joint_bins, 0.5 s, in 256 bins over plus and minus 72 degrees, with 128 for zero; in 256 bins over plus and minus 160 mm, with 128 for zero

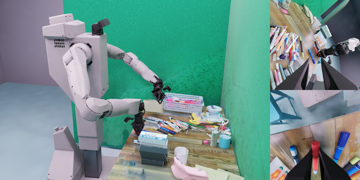R joints -45 -55 82 112 38 8 74, 404 -180 26, -1 -1 -100, 35 93 -1, 17. L joints 53 54 -80 -100 101 29 19, 534 30 188, 11 -92 -38, -55 -37 75, 33. Torso joints -301. Base. Head 0 60. Camera 582 -1676 898, -13 93 -34, 99 13 0

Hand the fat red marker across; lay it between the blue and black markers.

129 129 129 126 130 129 126 106 128 128 128 128 128 128 128 96 128 128 128 128 128 128
